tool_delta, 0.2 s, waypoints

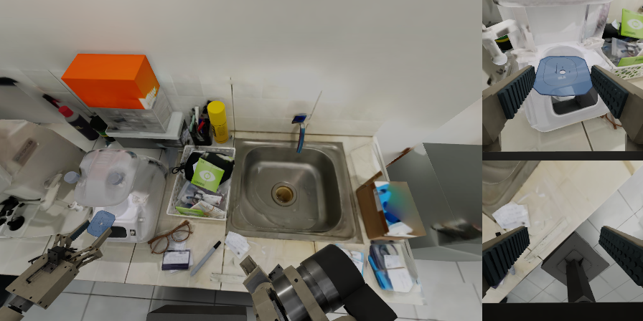R 50 597 -32, 6 100 6, 66 0 -75, 75. L -406 577 99, 27 42 87, 96 0 -29, 61. Camera 729, -1 88 47, 100 1 0

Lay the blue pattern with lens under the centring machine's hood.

R500500500500500500501 L512502526500500499493
